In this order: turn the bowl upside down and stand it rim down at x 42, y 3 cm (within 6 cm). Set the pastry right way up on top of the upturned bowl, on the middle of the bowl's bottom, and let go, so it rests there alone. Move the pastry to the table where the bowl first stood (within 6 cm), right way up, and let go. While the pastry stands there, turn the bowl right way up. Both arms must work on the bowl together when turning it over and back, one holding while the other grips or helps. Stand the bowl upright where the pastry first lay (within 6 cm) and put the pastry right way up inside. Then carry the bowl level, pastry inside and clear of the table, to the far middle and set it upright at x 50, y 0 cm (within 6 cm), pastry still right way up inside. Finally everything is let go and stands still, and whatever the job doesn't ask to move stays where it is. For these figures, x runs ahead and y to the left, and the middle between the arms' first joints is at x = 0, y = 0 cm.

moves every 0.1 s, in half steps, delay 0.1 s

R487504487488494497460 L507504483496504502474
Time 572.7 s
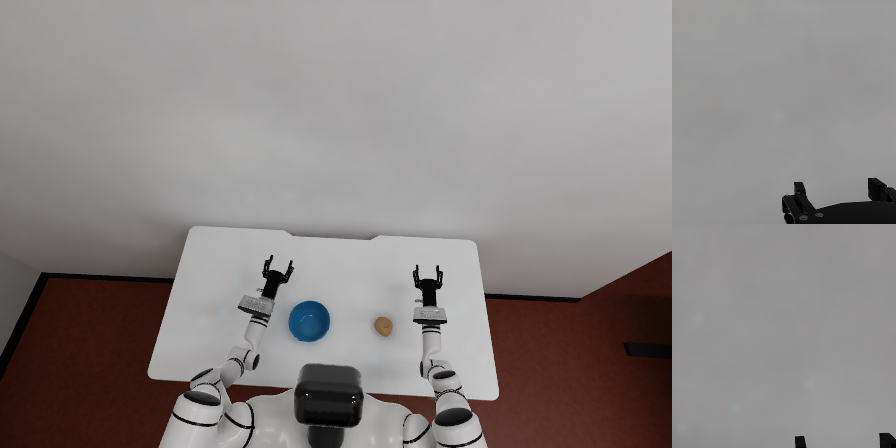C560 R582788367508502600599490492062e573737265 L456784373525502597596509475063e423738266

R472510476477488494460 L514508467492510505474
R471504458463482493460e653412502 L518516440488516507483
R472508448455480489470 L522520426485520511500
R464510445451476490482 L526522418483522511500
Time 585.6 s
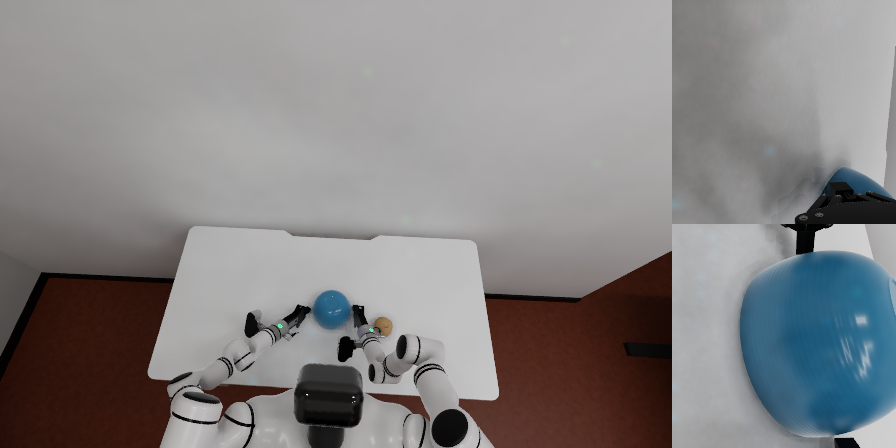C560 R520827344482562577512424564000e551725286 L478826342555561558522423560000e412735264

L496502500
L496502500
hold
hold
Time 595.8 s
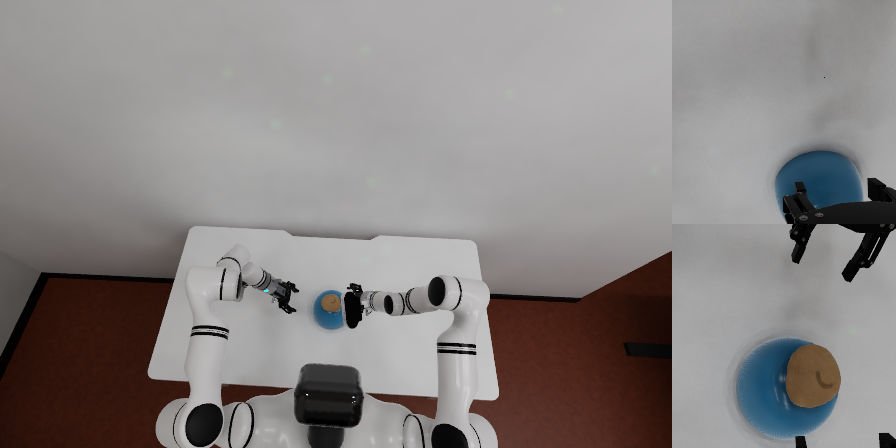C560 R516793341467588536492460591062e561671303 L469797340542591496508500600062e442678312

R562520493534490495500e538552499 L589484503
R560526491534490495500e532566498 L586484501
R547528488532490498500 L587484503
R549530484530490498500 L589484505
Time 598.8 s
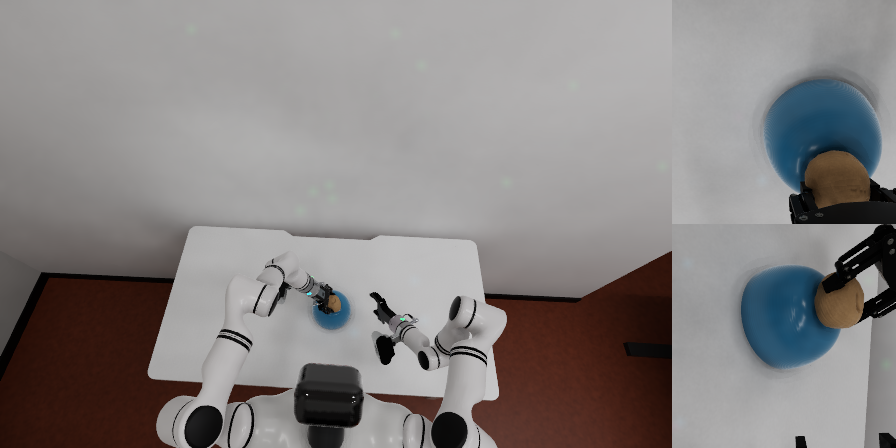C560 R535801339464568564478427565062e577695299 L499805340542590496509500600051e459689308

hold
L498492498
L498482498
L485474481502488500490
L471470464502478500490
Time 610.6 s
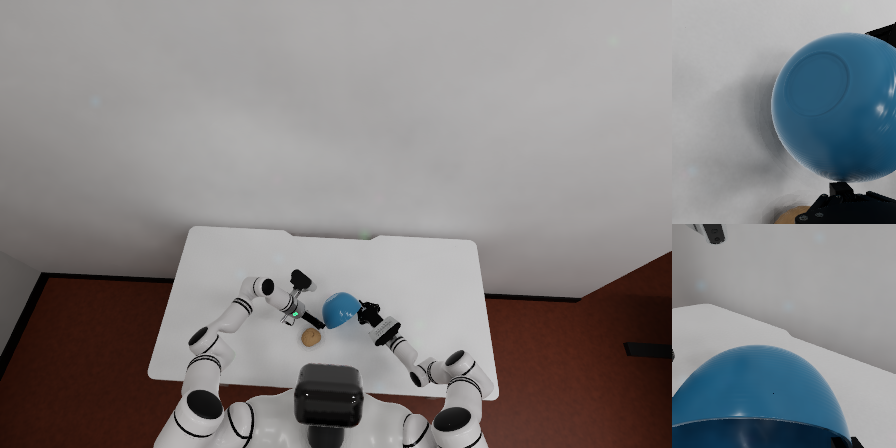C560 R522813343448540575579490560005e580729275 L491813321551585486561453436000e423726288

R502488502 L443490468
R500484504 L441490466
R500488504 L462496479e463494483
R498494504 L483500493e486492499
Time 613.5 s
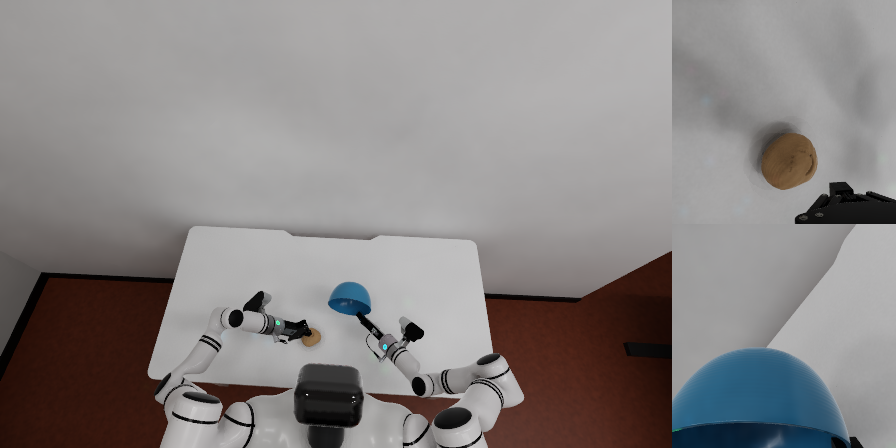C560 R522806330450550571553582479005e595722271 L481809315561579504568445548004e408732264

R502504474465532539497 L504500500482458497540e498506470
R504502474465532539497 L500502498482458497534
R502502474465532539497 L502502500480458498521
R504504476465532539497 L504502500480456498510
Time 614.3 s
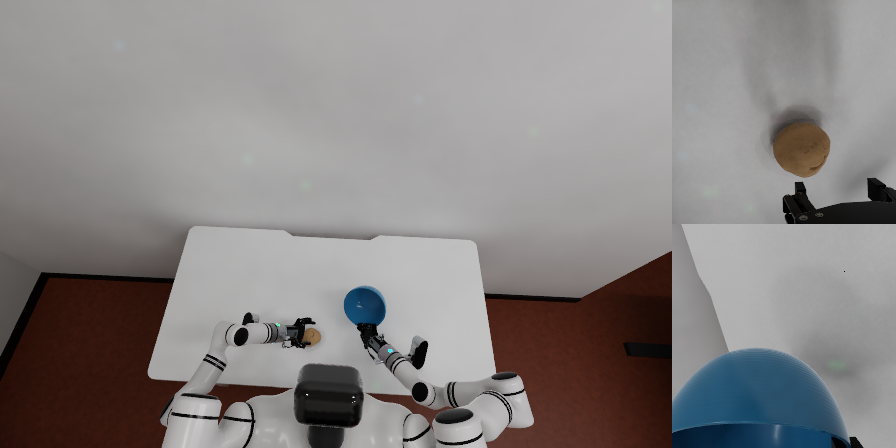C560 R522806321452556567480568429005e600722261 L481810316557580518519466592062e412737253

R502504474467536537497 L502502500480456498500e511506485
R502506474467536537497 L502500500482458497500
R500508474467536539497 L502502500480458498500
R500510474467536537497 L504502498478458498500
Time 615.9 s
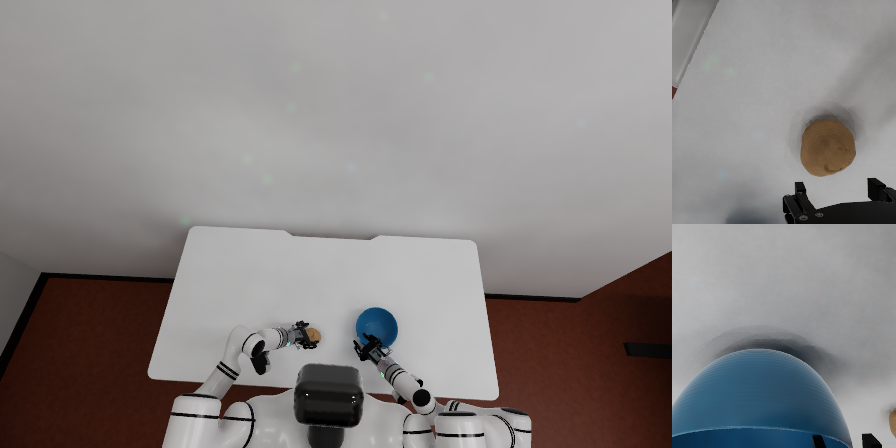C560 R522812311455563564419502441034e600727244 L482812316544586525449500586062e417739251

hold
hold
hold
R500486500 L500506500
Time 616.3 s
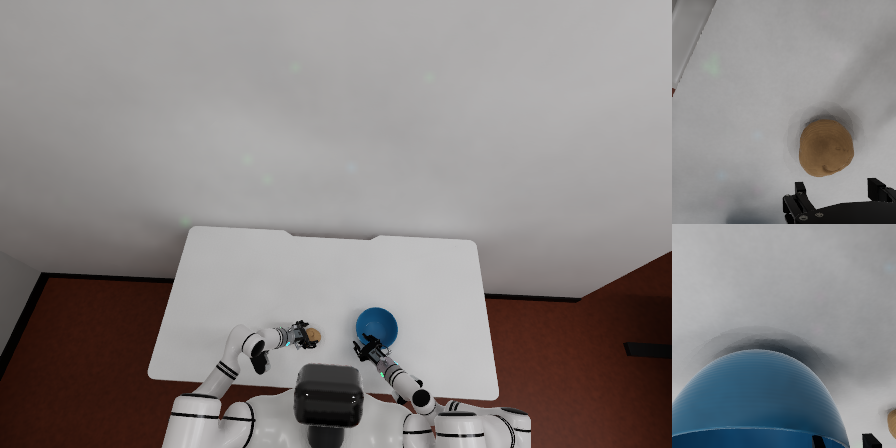C560 R522812311455563564419502441034e600727244 L481812316543587525450500586062e416738251

R500470500 L500514500
R517460509496504500500 L500526498
R533460514490508499500 L500534498e487494513
R564474529483514493500 L500534496e483492517
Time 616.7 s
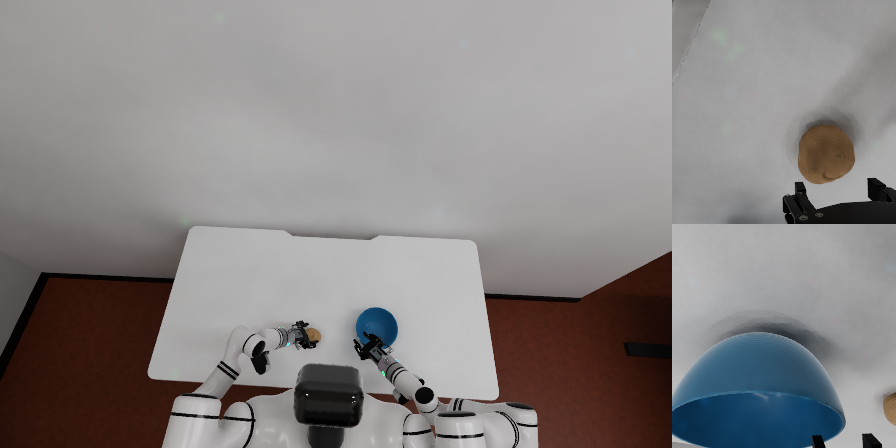C560 R523806311456564563418500442034e603723248 L482815316544586525450500586062e416738251

R585488540477518492500 L494532500
R600494551475522490500 L498528500
R602494554475522490500 L500524498
R602492554475522490500 L504520498
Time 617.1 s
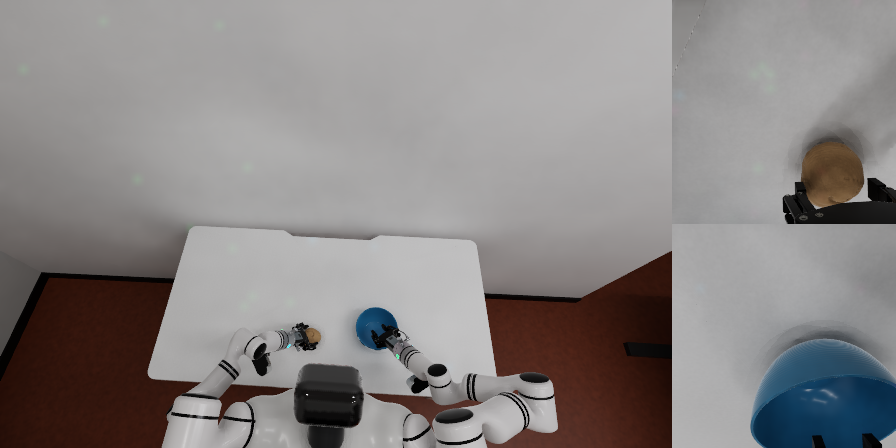C560 R540804318467577555411495455034e609709262 L481822316543587526450500586062e415738253

R602492554473522490500 L502520498e491494517
R584492546479518492500 L504514500e487494519
R563490543487514493500 L496510502
R532496520492506497500 L498506500500500500481
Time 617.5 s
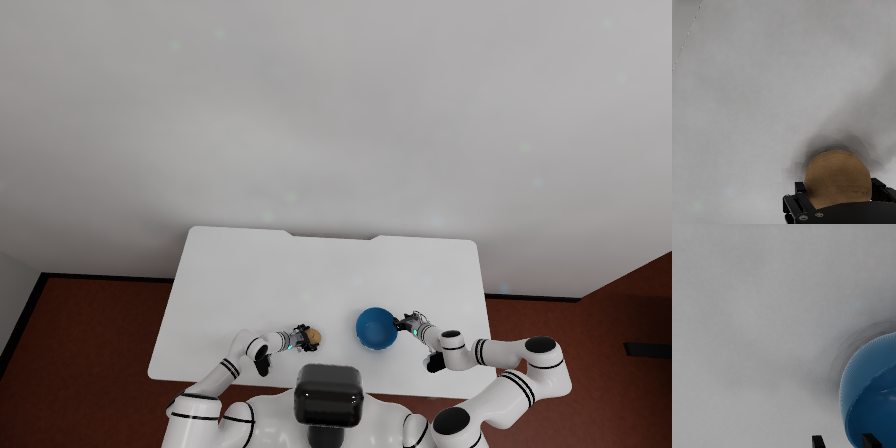C560 R558804327480587544405494469034e608692275 L481825316544586525450500586062e414737255

R509494511e493482515 L500504498500500500481
L500504498500500500487
L498504498498500500492e493496509
L498502498498500500492e493496509
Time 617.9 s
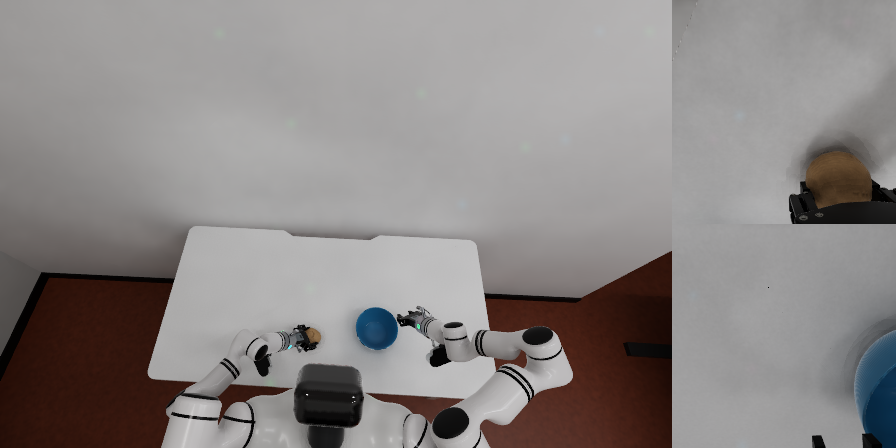C560 R561803329481588543405494471034e607688279 L482825316544586526450500586052e414737255

L498502498500502502492
hold
hold
hold
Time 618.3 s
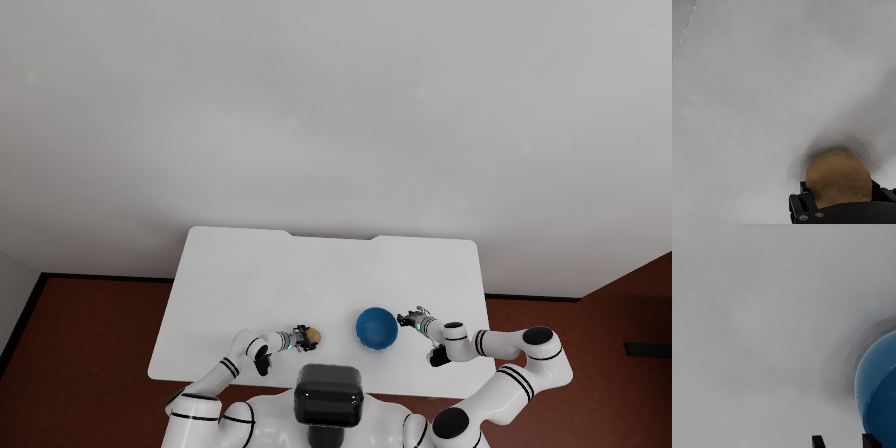C560 R561803329481588543405494471034e607688279 L481826316543587525450500587052e413737256

hold
hold
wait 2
L500490500
L500480500
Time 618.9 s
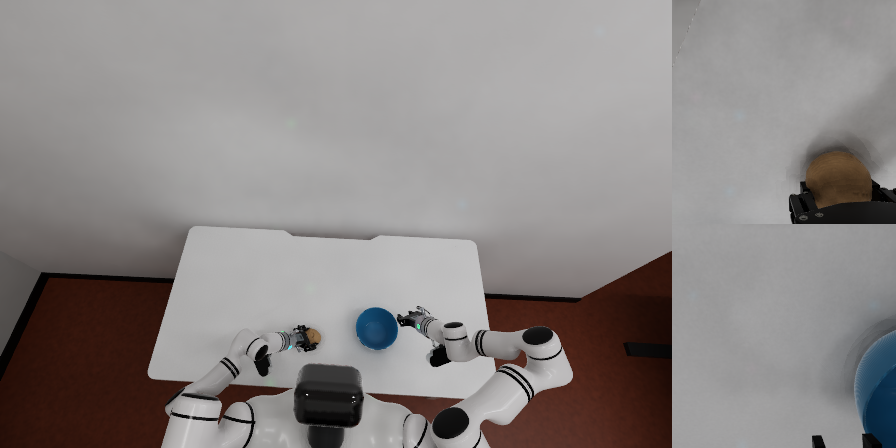C560 R561803329481588543405494471034e607687279 L481825316543587525450500587052e413737256

L508454503502502498490
L514432505502504498490
L529412506502508498490
L539402509502512498490
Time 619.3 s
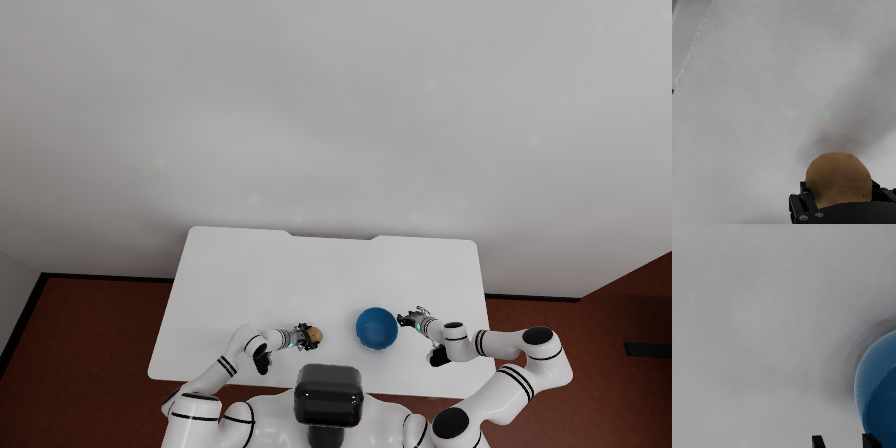C560 R561803329481588543405494471034e607687279 L484815315545586524452501588052e412736258

L565424511504512498490
L583450510504512498490
L607474506502512496490e557502560
L615490509502512496490e565498565
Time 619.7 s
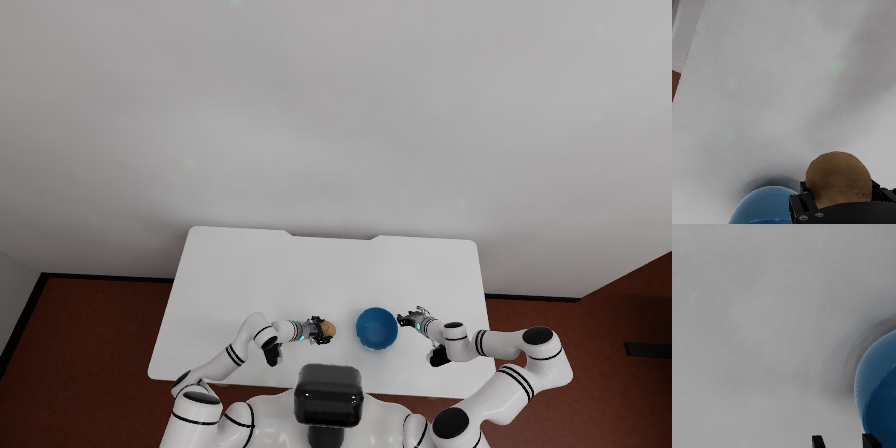C560 R561803329481588543405494471034e607687279 L497802317548585521459501591052e417735267

L619496511504514496490
L621496511504512496490
L621496509502512496490
L621496509502512496490e583470560
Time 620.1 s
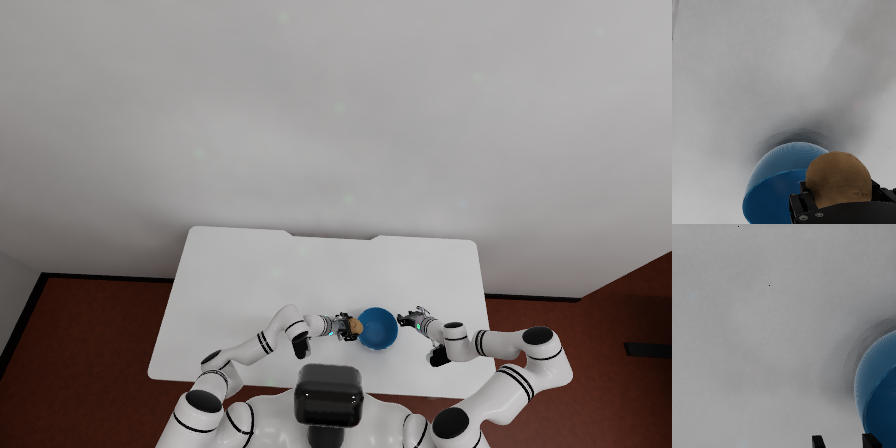C560 R561803329481588543405494471034e607687279 L520802319551584518466500594052e432734278

L599496504502510496490e564464555
L577496506504510498490
L538500503
L516498499
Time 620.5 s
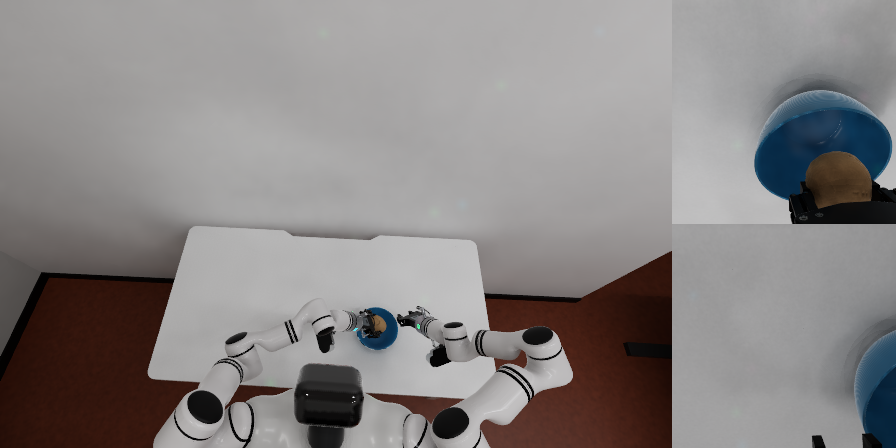C560 R561803329481588543405494471034e607687279 L539801320554583516473500596052e445730287

hold
hold
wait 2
L502512500
L502526500
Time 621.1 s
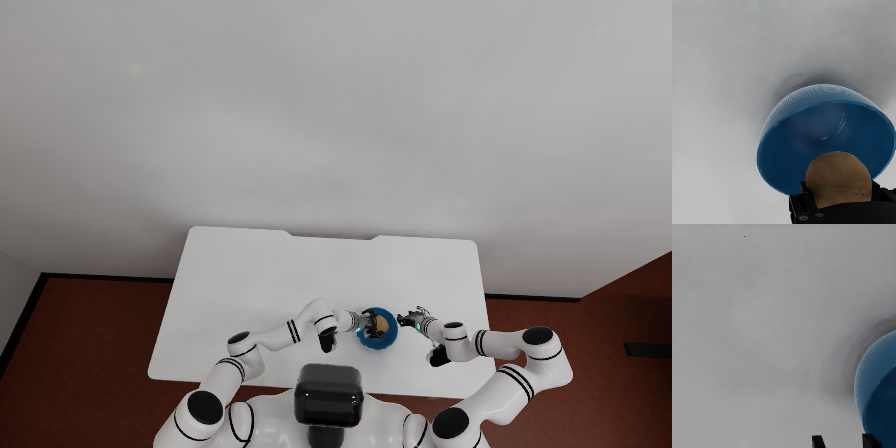C560 R561803329481588543405494471034e607687279 L539802321554583516473500596052e446729287

L500548496
L498562496e507492508
L498568496e511488513
L496562506
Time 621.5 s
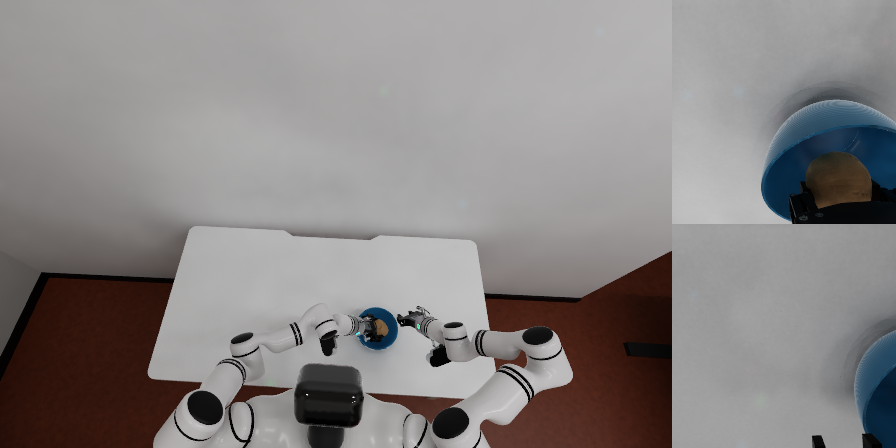C560 R561803329481588543405494471034e607687279 L539812319554583515473500596052e447729287

L496554504
L502546500
L502528504
L500514506
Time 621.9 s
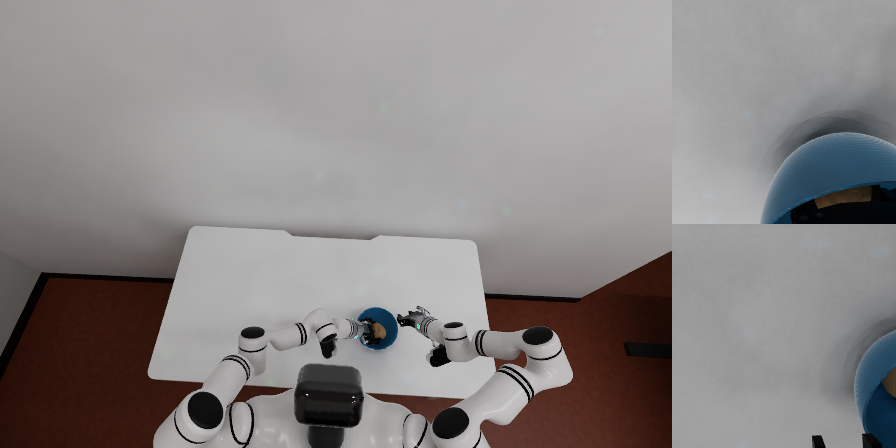C560 R561803329481588543405494471034e607687279 L539822320554583515473500596052e451726289

L500508502500500500514
L498504500500500500512
L498502500500500502509
hold
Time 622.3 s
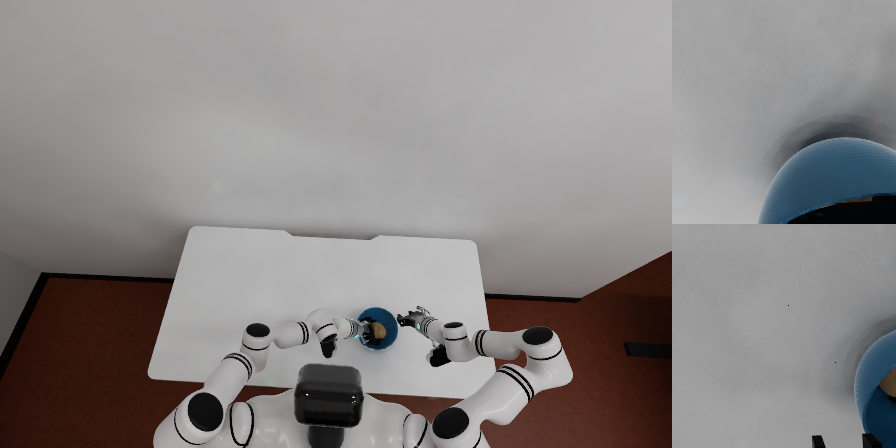C560 R561803329481588543405494471034e607687279 L539824320554583515472500596061e453724291

hold
hold
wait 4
L500494500
L500488500
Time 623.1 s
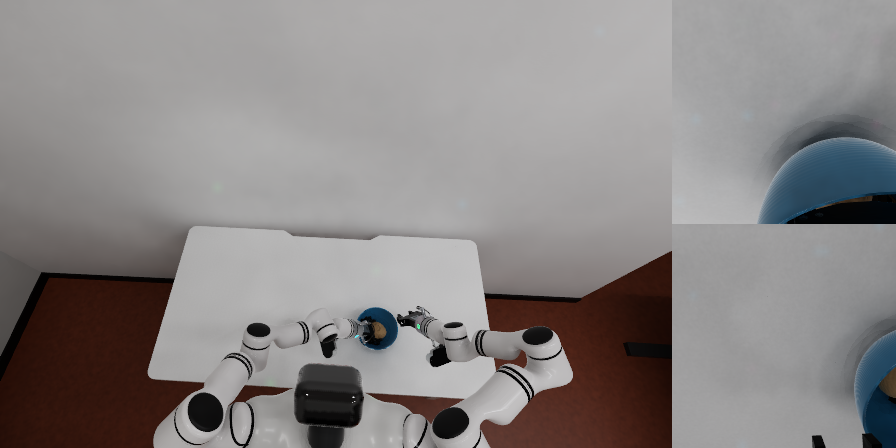C560 R561803329481588543405494471034e607687279 L539824320554583515472500596062e453724291

L500474502
L500464504
L500450504
L500438504e475464538
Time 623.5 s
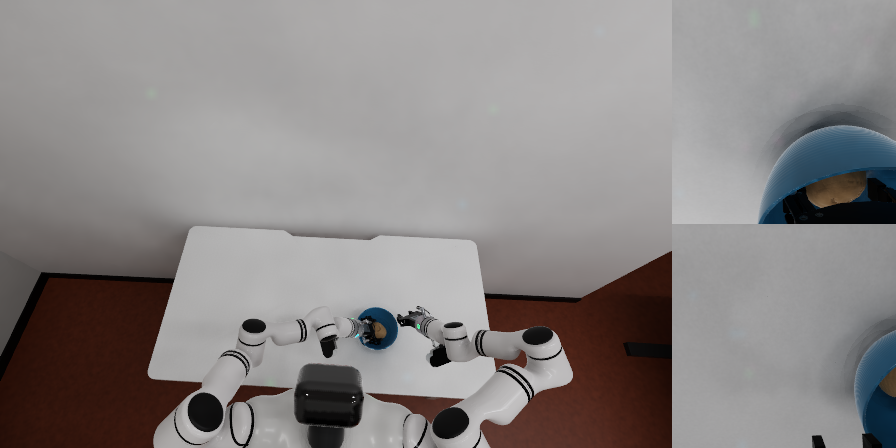C560 R561803329481588543405494471034e607687279 L539818320553583515472501596062e450722294

L494430506e469460540
L487430511
R494504498 L459438515
R486506495 L435446515
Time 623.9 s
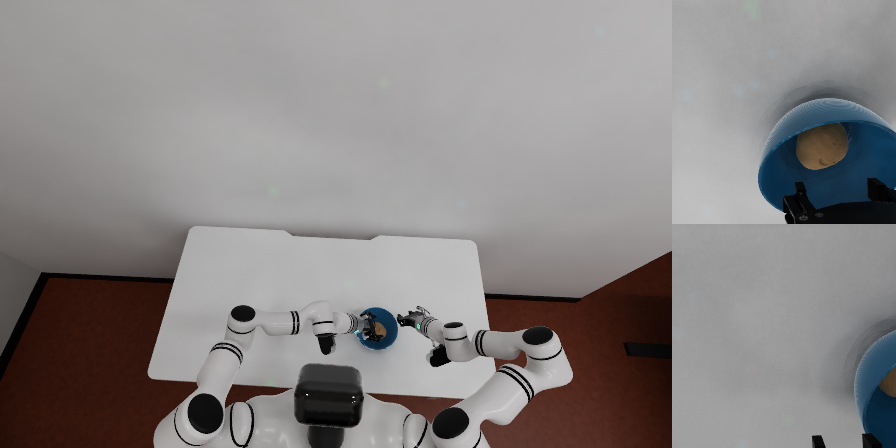C560 R561803329481588543405494471034e606688279 L537805320554583515473501596062e443716300

R471508492 L409456521
R463512489 L401458522
R467510490 L413468519
R473508490 L431476515
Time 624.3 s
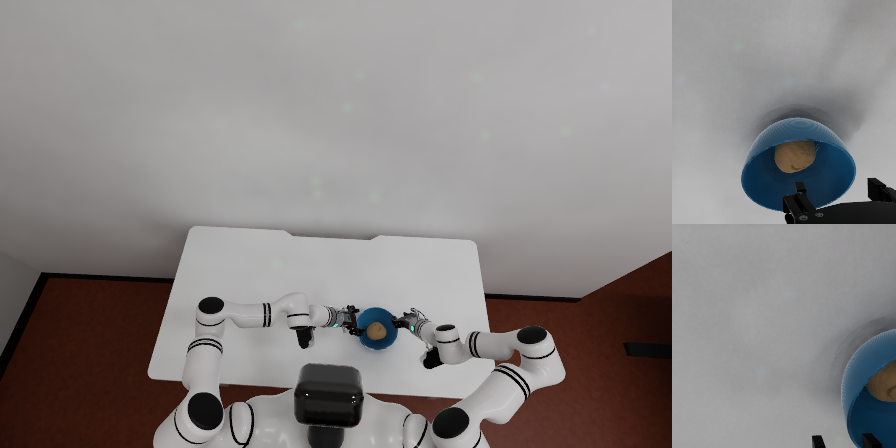C560 R556805327481588543405494470034e605691280 L521796323554583515473500596062e427710303

R488504495 L464486507
R494502496 L488494505
hold
hold
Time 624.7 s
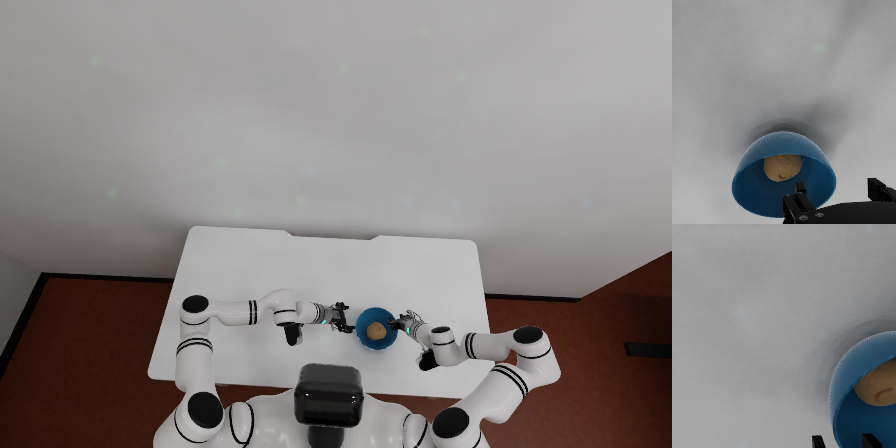C560 R553805326481588543405494470034e604693280 L514794324553583515472500596062e418706302

hold
R500508500 L476496504
R500514500 L450494506
R500520500 L413494511
R498524500 L393490512
R498528500 L381490515
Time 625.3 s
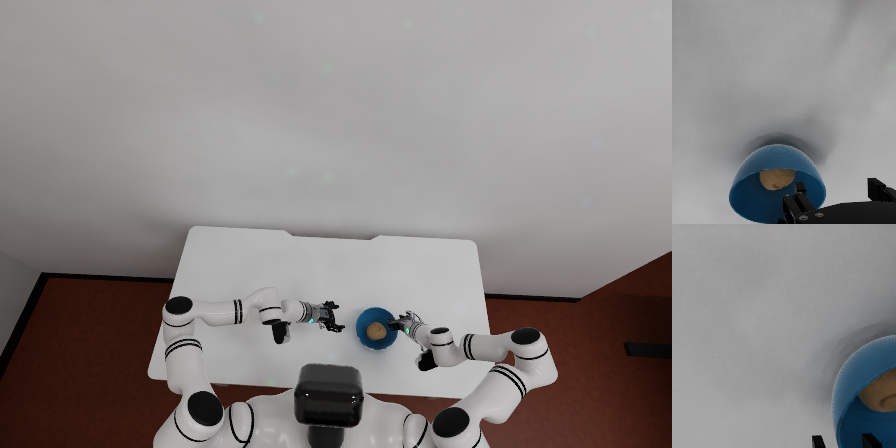C560 R553808327481588543405494471034e604696280 L503792325554583515474500597062e411702300

R498528498 L381490517
R498524498 L381490517e426458453
R498522498 L381490517e432468445
R500516500 L401492516498494500500
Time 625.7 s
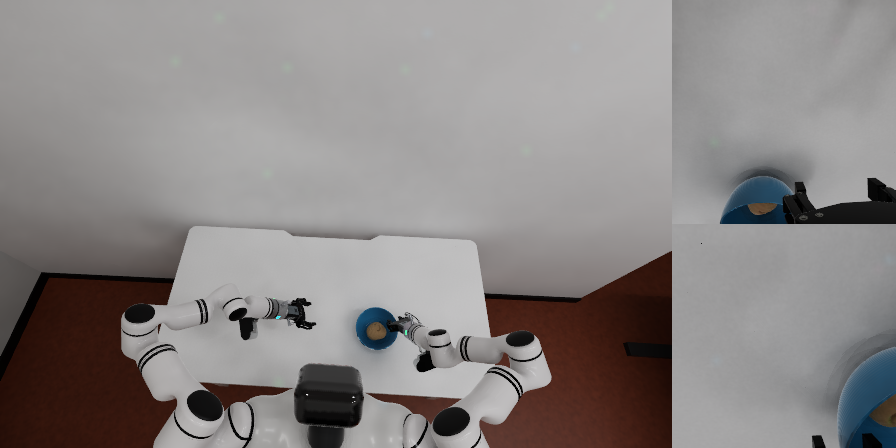C560 R553813327481588543405494471034e603700279 L480790327554583514475499597062e396693293

R500512500 L421494512498494500500
R500506500502500500466 L458496505
R500504500500500500466 L484502501
R500502498500500500479
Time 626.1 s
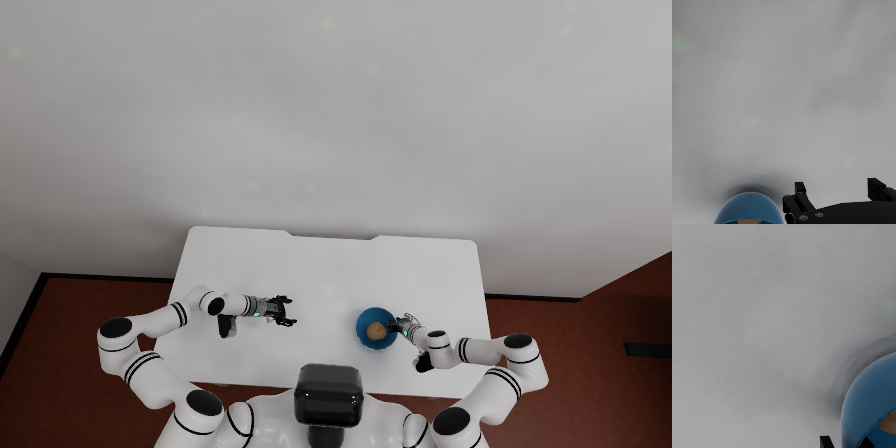C560 R553815327481588543405494471013e603702279 L467789329554583515473500596062e389691286

hold
hold
hold
hold
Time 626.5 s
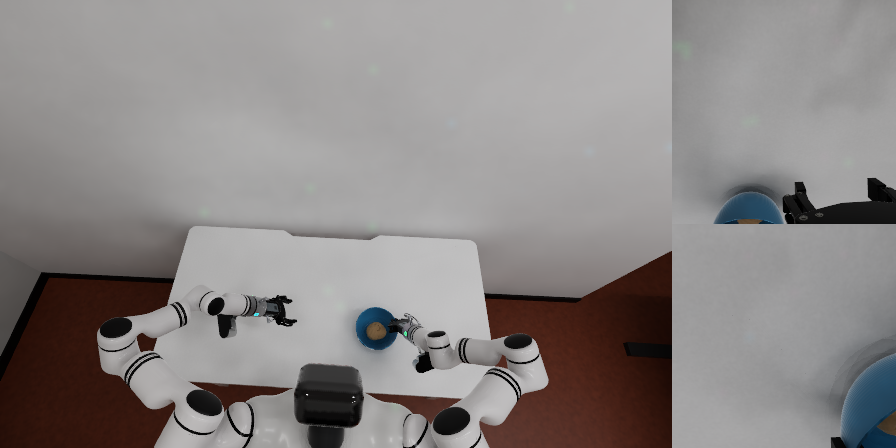C560 R553815327481588543405494471005e603702278 L467789329554583515473500596062e389691286

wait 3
R500494500
R498486502
R497466508500502500496
R493452517
R482446529502504500496
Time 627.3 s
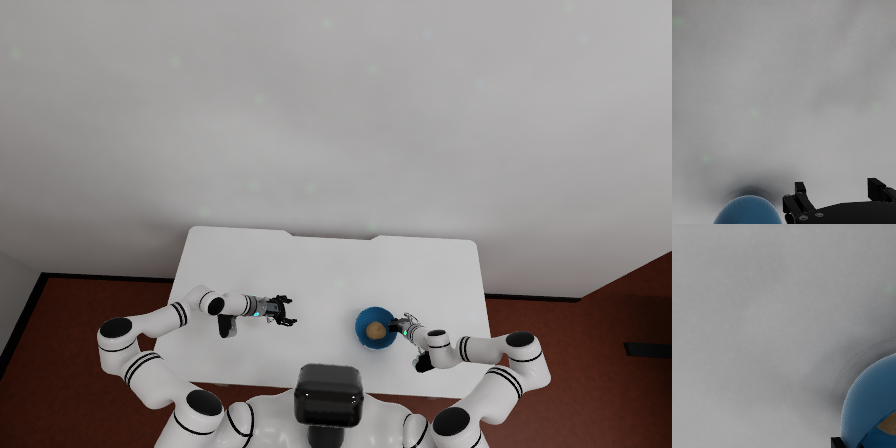C560 R552811327481588543404493472005e603699280 L467789329554583515473500596062e389691286

R477446538502506500496
R460458553502506502496
R453472566502506500496
R440484575502506500496
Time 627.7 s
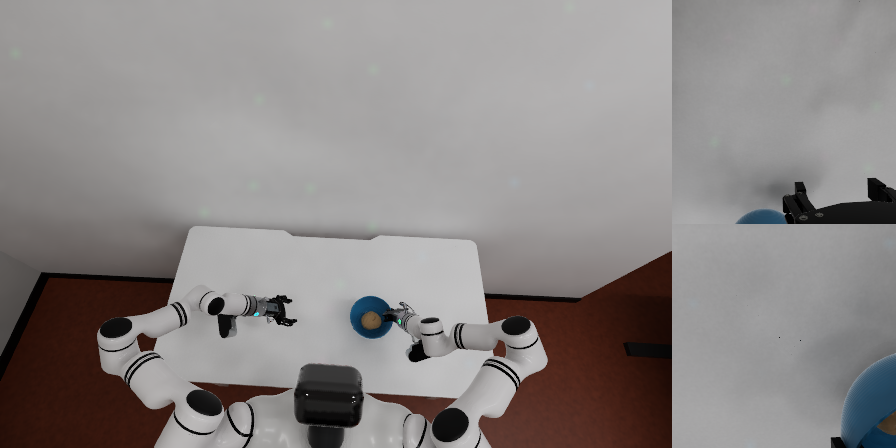C560 R547803334484588544403494476005e598693287 L467789329554583515473500596062e389691286

R432492577
R432496577500504502496
R430496578500506502496
R430496576
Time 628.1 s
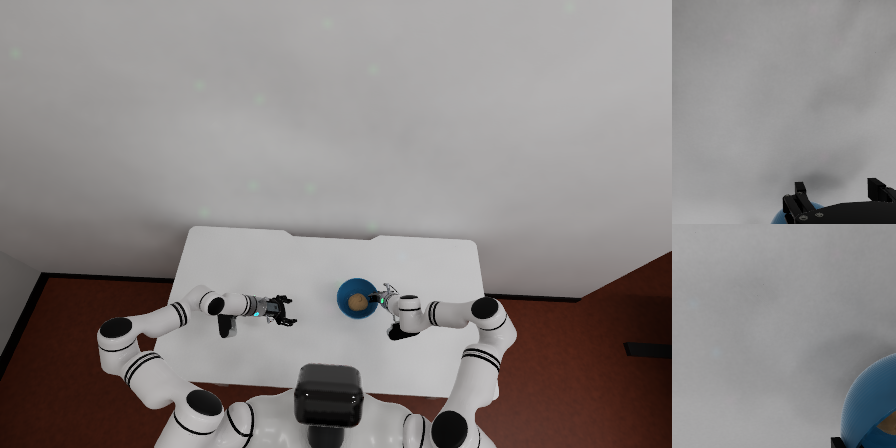C560 R535802352486588545402494481005e581692298 L467789329554583515473500596062e389691286

R429498572502504502496
R439512563502506502496
R444524552500506502496
R459540535498506502496
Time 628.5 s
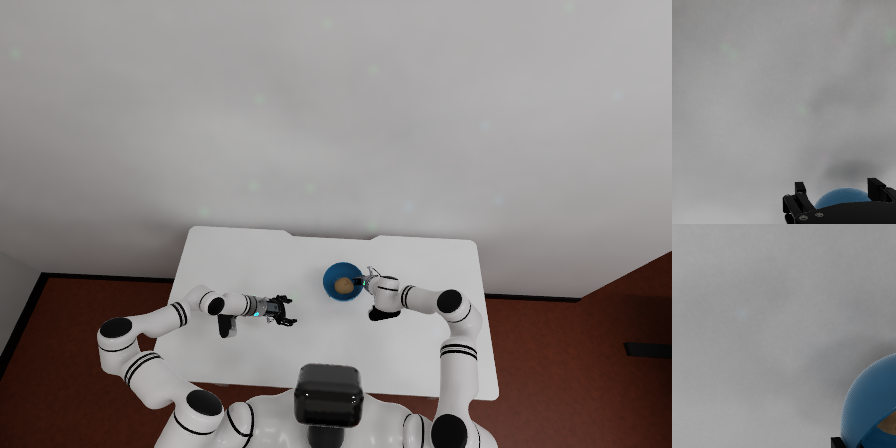C560 R525804364488588546401495484005e567695302 L467789329554583515473500596062e389691286

R466546525500506502496
R475546512
R482542503e468552480
R490526501
